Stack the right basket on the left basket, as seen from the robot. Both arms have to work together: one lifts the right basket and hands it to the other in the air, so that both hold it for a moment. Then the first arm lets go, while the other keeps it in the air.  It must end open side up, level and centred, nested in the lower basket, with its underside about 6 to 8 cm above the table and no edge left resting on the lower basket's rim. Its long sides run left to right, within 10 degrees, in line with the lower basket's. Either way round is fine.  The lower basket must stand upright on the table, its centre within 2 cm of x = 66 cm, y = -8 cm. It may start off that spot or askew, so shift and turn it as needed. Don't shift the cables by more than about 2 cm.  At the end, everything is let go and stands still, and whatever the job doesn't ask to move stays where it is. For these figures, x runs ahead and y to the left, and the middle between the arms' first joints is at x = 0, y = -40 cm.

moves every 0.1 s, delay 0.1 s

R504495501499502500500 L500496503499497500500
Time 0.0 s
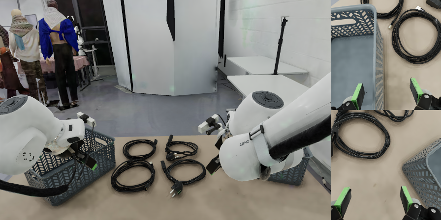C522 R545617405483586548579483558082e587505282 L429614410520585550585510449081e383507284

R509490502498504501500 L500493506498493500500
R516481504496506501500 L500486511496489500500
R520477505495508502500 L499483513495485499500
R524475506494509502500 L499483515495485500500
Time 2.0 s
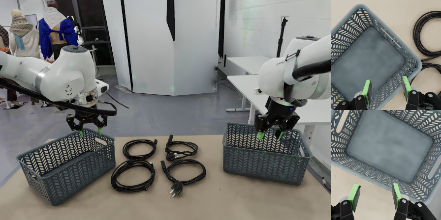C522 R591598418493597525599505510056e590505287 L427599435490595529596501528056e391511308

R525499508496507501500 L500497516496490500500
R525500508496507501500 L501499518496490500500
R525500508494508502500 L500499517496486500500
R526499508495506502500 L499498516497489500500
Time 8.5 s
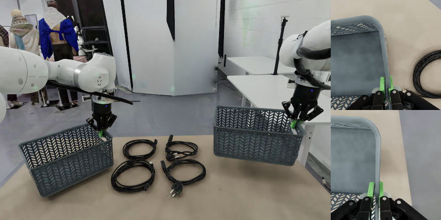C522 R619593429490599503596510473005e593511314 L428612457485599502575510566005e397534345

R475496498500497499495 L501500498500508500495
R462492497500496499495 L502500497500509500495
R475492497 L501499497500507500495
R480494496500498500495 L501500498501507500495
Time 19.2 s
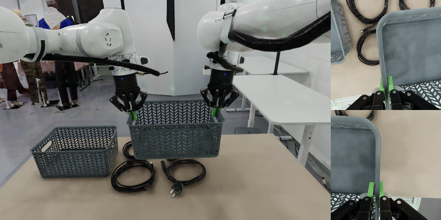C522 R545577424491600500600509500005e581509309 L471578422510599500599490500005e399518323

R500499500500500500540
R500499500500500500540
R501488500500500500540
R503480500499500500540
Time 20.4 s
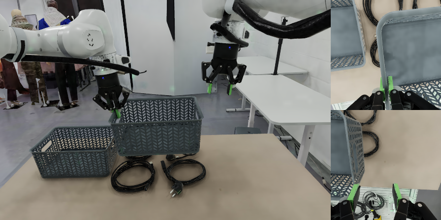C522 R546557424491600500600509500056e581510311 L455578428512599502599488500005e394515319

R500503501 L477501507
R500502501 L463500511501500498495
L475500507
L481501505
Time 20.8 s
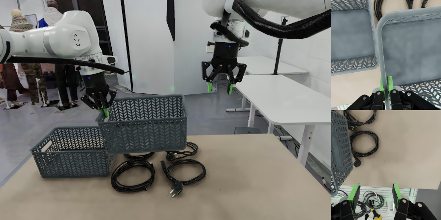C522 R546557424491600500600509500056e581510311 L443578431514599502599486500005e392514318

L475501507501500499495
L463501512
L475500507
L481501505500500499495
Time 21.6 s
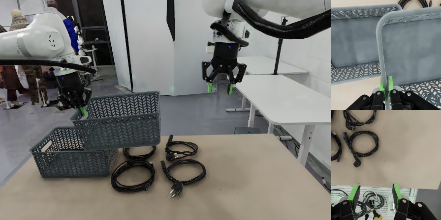C522 R546557424491600500600509500056e581510311 L419578439517598504599483500005e387514318

L477500508501500499495
L463501511
L475501508
L481500507500500498495
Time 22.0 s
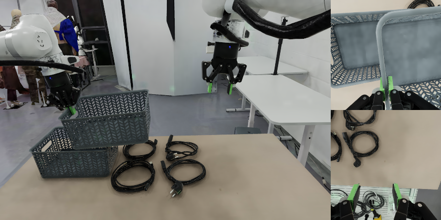C522 R546557424491600500600509500056e581510311 L408578442518598505598482500005e385514318

L476499508
L463500512501500498495
L476501508
L484501506
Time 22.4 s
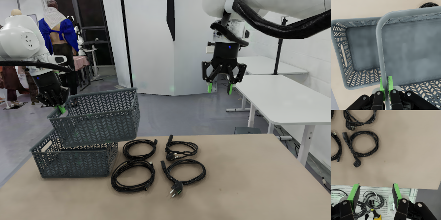C522 R546557424491600500600509500056e581510311 L397579445520598507598480500005e382515321

L481499506
L475500507500500499495
L480501506
L489500504
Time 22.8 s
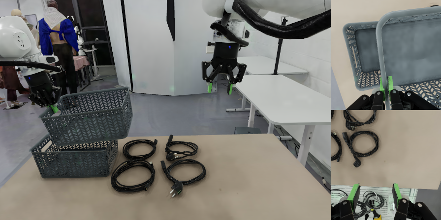C522 R546557424491600500600509500056e581510311 L388579448520598507598480500005e380516323

L494499502
L493499502
L493501502
L492501503
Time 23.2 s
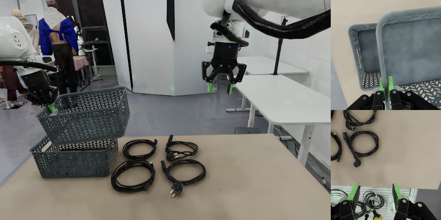C522 R546557424491600500600509500056e581510311 L385579449521598507598479500005e379517324

L493500502500500499495
L494500502
L494500501
L495500501
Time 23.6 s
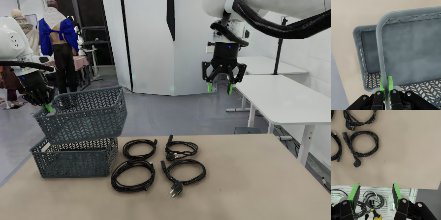C522 R546557424491600500600509500056e581510311 L382579450521597508598479500005e378518325

L498500501
hold
hold
hold
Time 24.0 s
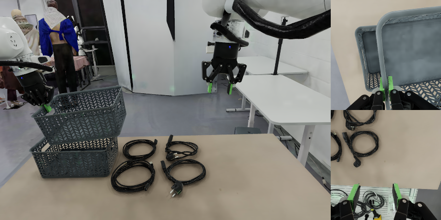C522 R546557424491600500600509500056e581510311 L381579450521597507598479500005e378518326

L492503499
L484506498500501499495
L477509498
L477510498
L482510498
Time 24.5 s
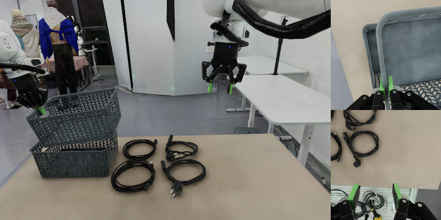C522 R546557424491600500600509500056e581510311 L373582449522597507598478499005e376518326

L486510497499501500495
L489510497
L491511497
L493514500498500502495
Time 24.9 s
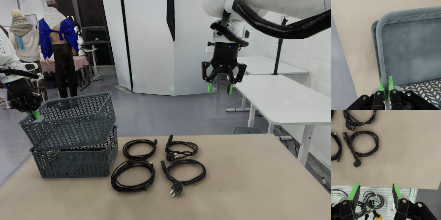C522 R546557424491600500600509500056e581510311 L368585448522597506597478498005e375519327

L495516503496500504495
L501519505495500507495
L505518505497500508495
L504511502499500506495
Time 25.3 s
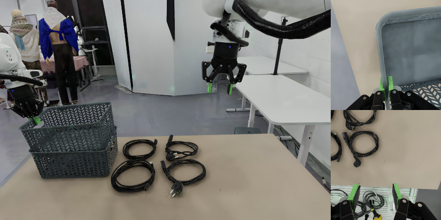C522 R546557424491600500600509500056e581510311 L367593450516599501599484499005e375521330

L500508500
L498509499499500501495
L500511500499500502495
L501507501
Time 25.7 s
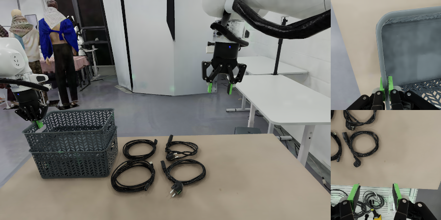C522 R546557424491600500600509500056e581510311 L368597450512599499599488499005e376522331

L501505500
L500505499
L500508499
L500508500
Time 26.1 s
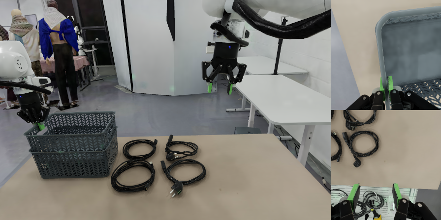C522 R546557424491600500600509500056e581510311 L369600450511599499599489499005e376522332

L500505500
L500503500
L500503500
L500503500
L500503500
L500502500
L500502500
L500502500
hold
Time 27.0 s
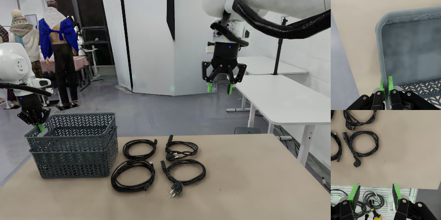C522 R546557424491600500600509500056e581510311 L369600450511599499599489499005e376522332

hold
hold
L500501500500500501540
L500500500500500501540
L499488500500500500540
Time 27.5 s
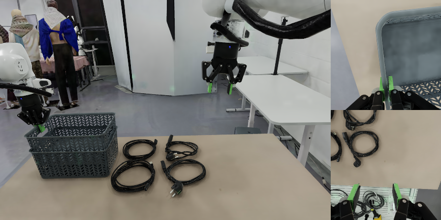C522 R546557424491600500600509500056e581510311 L369601450510599499599490499010e376522331

L496474500500500500540
L495457498500500500534
L496451498500500500526
L496459499499500500518
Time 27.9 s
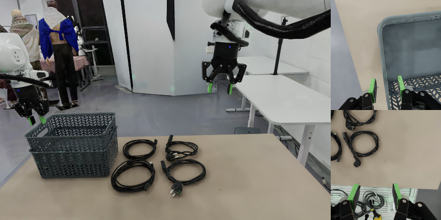C522 R546557424491600500600509500056e581510311 L368590450510599500599490499042e376522331

L496470499499500500510
L498489501
L499496500
hold
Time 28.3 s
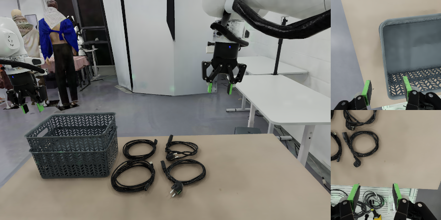C522 R546557424491600500600509500056e581510311 L367580450510599500599490499056e376522332

L499498499
L499498499
L499498499
L500498499
hold
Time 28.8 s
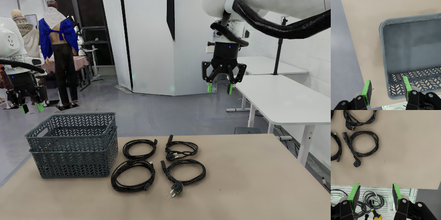C522 R546557424491600500600509500056e581510311 L366580450510599500599490499056e376522332

hold
hold
hold
hold
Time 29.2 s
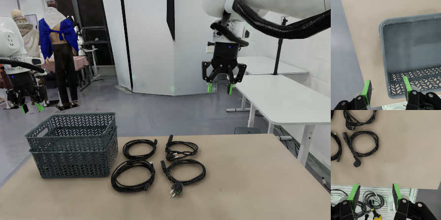C522 R546557424491600500600509500056e581510311 L366579450510599500599490499056e376522332

hold
hold
hold
hold
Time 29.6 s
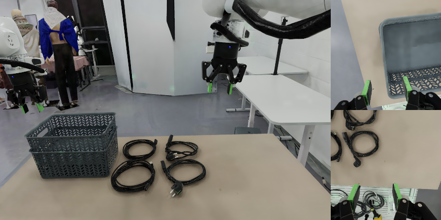C522 R546557424491600500600509500056e581510311 L366579450510600500599490499056e376522332

hold
hold
hold
hold
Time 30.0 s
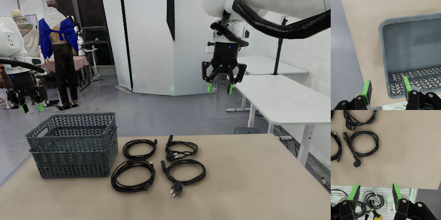C522 R546557424491600500600509500056e581510311 L366579450510600500599490499056e376522332

done
